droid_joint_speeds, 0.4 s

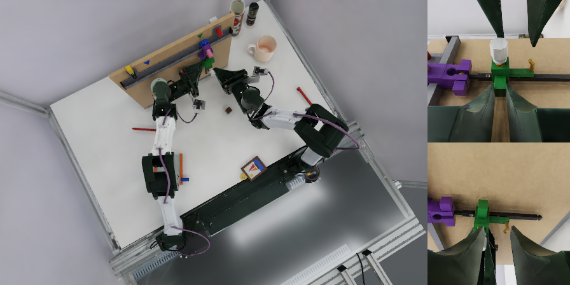R joints 23 107 44 59 25 82, 479 -147 163, 100 -5 -4, -4 -17 -99, 33. L joints -26 142 105 37 65 89, 520 -92 182, 0 -100 0, 0 0 -100, 14. Camera 166 55 958, 10 -6 -99, -49 -87 1

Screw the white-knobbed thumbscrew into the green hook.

[0.03, -0.06, 0.06, -0.11, 0.00, -0.75, 0.61, 0.00, 0.00, 0.00, 0.00, 0.00, 0.00, 1.00]
